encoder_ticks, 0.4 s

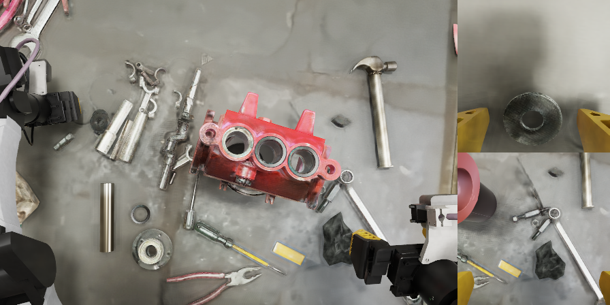R joints -12 77 98 -85 -6 -11, 272 -268 314, 45 2 -89, 2 -100 -1, 94. L joints 12 146 127 -60 1 4, 526 338 18, 20 3 -98, 13 -99 0, 69. Camera 349 9 808, 9 -8 -99, -2 -100 7
1915,2925,3163,1084,1980,1920,94,2184,3704,3492,1368,2064,2096,69

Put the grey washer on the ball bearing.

1915,2925,3163,1084,1980,1920,94,2187,3705,3475,1374,2067,2099,68
